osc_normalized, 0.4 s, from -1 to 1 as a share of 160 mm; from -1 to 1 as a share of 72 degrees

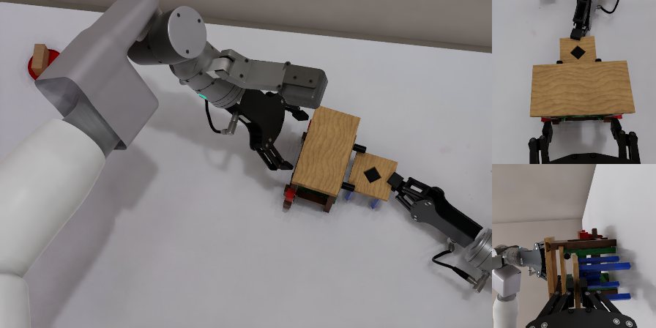R 521 -129 75, 49 87 0, -1 0 -100, 7. L 545 26 115, -9 -64 -77, -99 15 0, 72. Camera 188 36 993, 33 5 -94, 16 -99 0

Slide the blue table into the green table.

[0.009, 0.054, -0.002, 0.000, 0.000, 0.000, 1.00, -0.007, -0.009, -0.026, 0.003, -0.001, -0.002, -0.99]
